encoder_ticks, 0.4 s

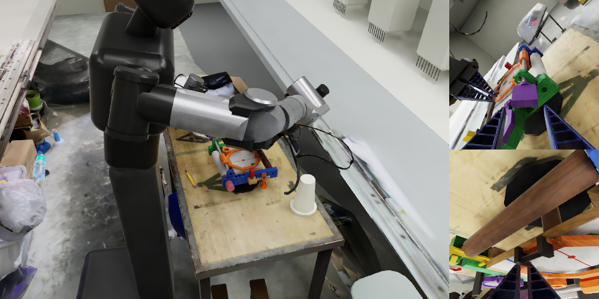R joints -85 -29 75 -58 -119 83 -12, 319 16 114, -43 30 -85, -58 -82 1, 9. L joints 16 43 -10 -93 137 75 -105, 193 136 117, 17 -99 0, -71 -12 -70, 41. Camera 113 -981 905, 9 78 -62, 99 -12 0
1081,1724,2906,1389,698,2994,1911,9,2232,2542,1937,986,3611,2904,848,41

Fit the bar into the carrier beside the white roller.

1081,1724,2906,1389,698,2994,1911,0,2226,2526,1916,953,3590,2862,833,43
